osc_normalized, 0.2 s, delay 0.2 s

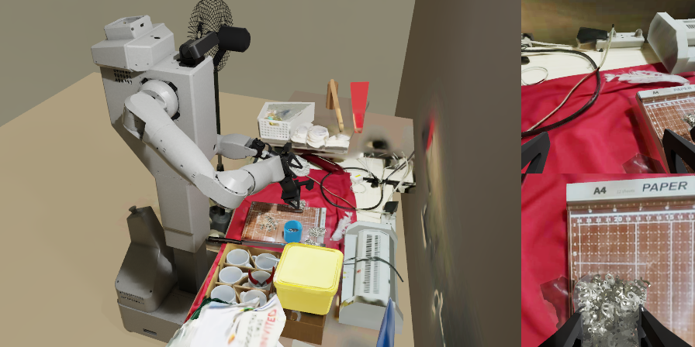R 496 100 96, 37 17 -91, 19 -98 -10, 40. L 449 240 163, 93 -2 -36, 0 -100 4, 89. Camera 917 -1435 1336, -30 77 -56, 93 36 0

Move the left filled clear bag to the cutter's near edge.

[-0.176, -0.037, -0.001, 0.038, 0.019, 0.014, 1.00, 0.000, 0.000, 0.000, 0.000, 0.000, 0.000, -0.98]
